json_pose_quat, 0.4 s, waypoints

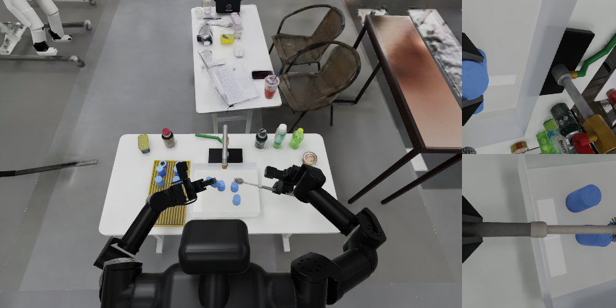R 446 -264 111, 6 31 -95, 98 -18 0, 15. L 488 51 108, 52 -61 -60, -6 -72 69, 37. Camera -7 -29 1252, 49 -1 -87, -1 -100 1
{"right": {"position": [0.446, -0.264, 0.111], "rotation": [0.101, -0.758, -0.633, -0.124], "gripper": 0.015}, "left": {"position": [0.488, 0.051, 0.108], "rotation": [0.365, 0.891, 0.073, 0.260], "gripper": 0.037}}

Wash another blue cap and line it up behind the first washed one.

{"right": {"position": [0.480, -0.265, 0.115], "rotation": [0.097, -0.756, -0.637, -0.114], "gripper": 0.000}, "left": {"position": [0.490, 0.006, 0.147], "rotation": [0.564, 0.795, 0.117, 0.191], "gripper": 0.022}}
